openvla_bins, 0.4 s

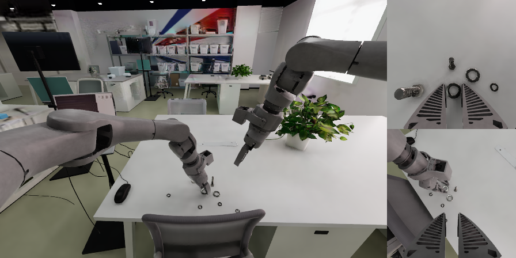R 181 124 616, -22 77 60, 63 -36 69, 28. L 56 295 769, 28 73 63, 64 35 -69, 37. Base. Camera 630, 0 -89 -45

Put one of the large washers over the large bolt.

128 128 128 128 128 128 61 129 128 129 128 129 128 58 128 128 128
